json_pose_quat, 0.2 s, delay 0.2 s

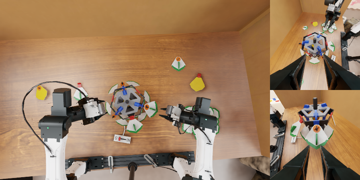R 268 -174 213, 24 83 -50, 95 -32 -6, 26. L 300 97 330, 18 -74 -65, -97 -23 0, 44. Camera 271 -28 1115, 12 -2 -99, -4 -100 1
{"right": {"position": [0.268, -0.174, 0.213], "rotation": [0.313, -0.712, -0.494, -0.388], "gripper": 0.026}, "left": {"position": [0.300, 0.097, 0.330], "rotation": [0.259, 0.712, -0.563, 0.328], "gripper": 0.044}}

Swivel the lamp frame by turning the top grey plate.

{"right": {"position": [0.269, -0.185, 0.229], "rotation": [0.313, -0.693, -0.500, -0.415]}}
